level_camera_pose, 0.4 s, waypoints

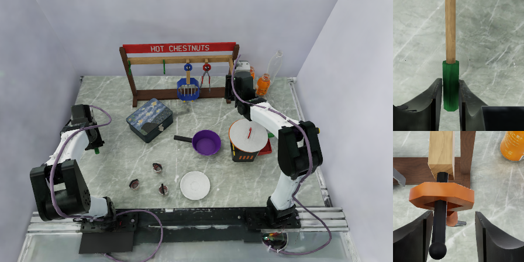R 182 780 690, -5 43 90, 100 -1 6, 39. L -389 870 456, -26 86 43, 91 8 40, 15. Camera 953, 3 85 52, 100 -3 0
R545695422495543590600499506039 L403718364474586543591508540015

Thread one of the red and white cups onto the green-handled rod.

R541691406490545589599496513066 L409703363471581551595529507000
